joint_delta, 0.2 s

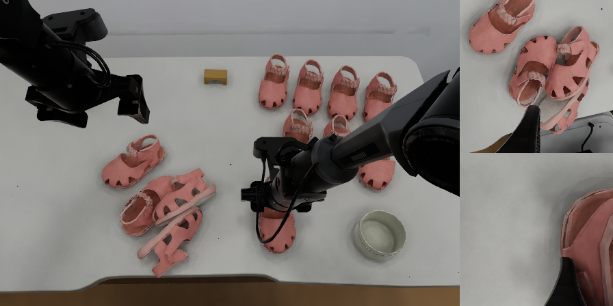R joints 45 128 -54 -45 13 90, 275 -73 60, 27 2 -96, -2 -100 -3, 56. L joints -14 88 -61 -12 53 -4, 307 184 301, 18 -24 -95, -11 -97 22, 92. Camera -8 24 712, 52 -1 -86, -3 -100 0

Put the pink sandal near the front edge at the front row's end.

R503447507602549399459 L500500500500500500501
